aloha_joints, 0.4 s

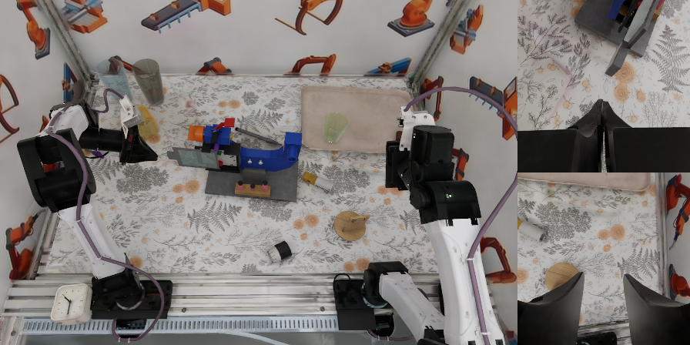R joints 3 48 62 -55 12 -5, 225 -335 261, 74 -18 -65, -6 -98 20, 41. L joints 18 117 85 -74 62 91, 358 279 109, 16 -89 -43, -92 -30 27, 0. Camera -172 7 954, 49 -2 -87, -1 -100 2
[0.307, 2.039, 1.483, -1.294, 1.080, 1.591, 0.00, 0.045, 0.835, 1.083, -0.963, 0.206, -0.091, 0.43]

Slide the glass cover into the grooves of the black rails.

[0.312, 2.054, 1.475, -1.298, 1.162, 1.607, 0.00, -0.239, 0.928, 1.074, -0.946, -0.127, -0.194, 0.42]
